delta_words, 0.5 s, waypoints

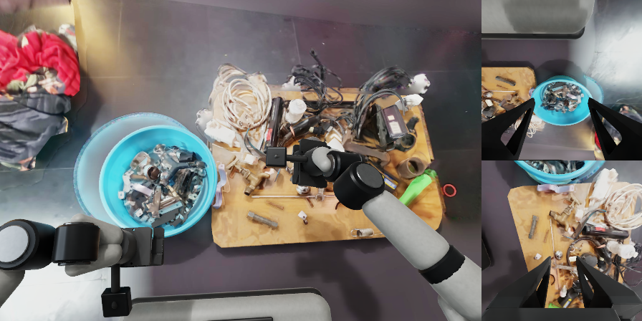R 160 702 220, -25 96 11, 6 -10 99, 43. L -184 653 32, 2 100 0, -100 2 -6, 89. Camera 891, 4 94 33, 100 -4 0

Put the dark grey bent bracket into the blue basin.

R left 10 down 65 away 47 tipnear 2 cw 36 tipleft 6 close 18 L left 2 down 1 near 1
